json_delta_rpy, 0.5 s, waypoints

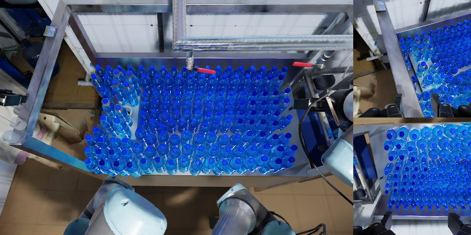R 370 -379 518, 48 -3 -88, 3 100 -2, 88. L 380 477 537, 42 -14 -90, -32 -95 0, 48. Camera 82 2 1064, 41 1 -91, 1 -100 -1

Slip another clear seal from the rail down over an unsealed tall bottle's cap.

{"left": {"position": {"x": -22.6, "y": 10.3, "z": -41.4}, "rotation": {"roll": 0.0, "pitch": 0.2, "yaw": 0.5}, "grip": 0.54}}
